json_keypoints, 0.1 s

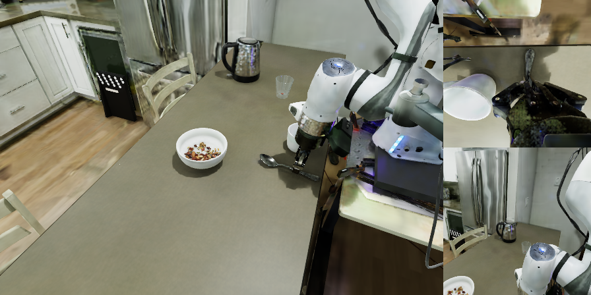R 287 300 21, 7 0 -100, 0 100 0, 9. Camera 264 915 620, 31 -68 -67, -91 -41 0
{"arm": {"points": [277.9, 300.2, 140.6, 287.0, 286.1, 20.9, 286.8, 314.9, 21.0]}}

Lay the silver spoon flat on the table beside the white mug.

{"arm": {"points": [286.9, 305.8, 136.8, 296.8, 293.7, 17.3, 296.9, 316.6, 17.2]}}
